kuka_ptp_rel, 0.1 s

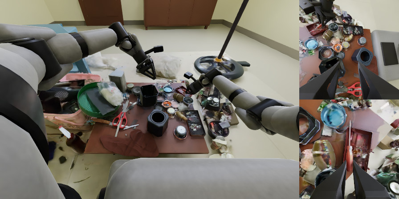R joints -36 23 -23 -67 1 44 -47, 657 -206 49, 35 35 -87, 67 -74 -2, 14. L joints -71 32 -58 -74 31 27 -80, 546 39 256, -23 -59 -77, -97 6 24, 41. Torso joints 21. Base. Camera 66 62 578, 70 0 -72, 0 -100 1

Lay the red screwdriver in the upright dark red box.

R: PTP_REL {A1 -0.11, A2 -1.08, A3 0.68, A4 2.30, A5 -1.28, A6 -1.34, A7 0.05}
R: GRIP(0.0)
L: PTP_REL {A1 -0.76, A2 1.91, A3 -2.58, A4 -3.92, A5 -0.81, A6 -0.62, A7 1.56}
L: GRIP(42.1)
